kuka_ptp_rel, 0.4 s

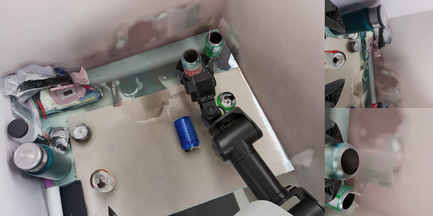R joints -8 -4 15 -92 -2 23 -19, 622 -191 122, 94 -13 -30, -8 -98 16, 62. L joints 74 7 8 -148 8 -2 -5, 260 234 217, 94 -14 -31, -16 -99 -3, 92. Camera 206 55 1023, 29 -10 -95, -33 -95 0

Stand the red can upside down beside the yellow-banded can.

R: PTP_REL {A1 -3.94, A2 -0.23, A3 -0.84, A4 7.46, A5 -6.47, A6 -5.37, A7 -0.53}
R: GRIP(44.4)
